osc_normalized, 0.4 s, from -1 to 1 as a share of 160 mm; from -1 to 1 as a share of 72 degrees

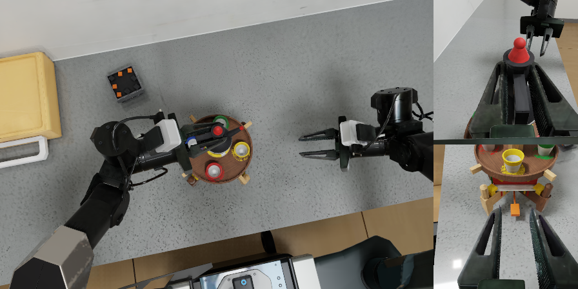R 305 -184 190, 18 92 -34, 98 -19 -1, 25. L 347 -4 281, 10 -99 -6, -99 -10 1, 18. Camera 199 27 902, 20 -4 -98, -20 -98 0

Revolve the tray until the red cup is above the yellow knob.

[0.000, 0.000, 0.000, 0.000, 0.000, 0.000, 0.42, 0.011, 0.030, -0.049, -0.001, -0.010, -0.001, 1.00]
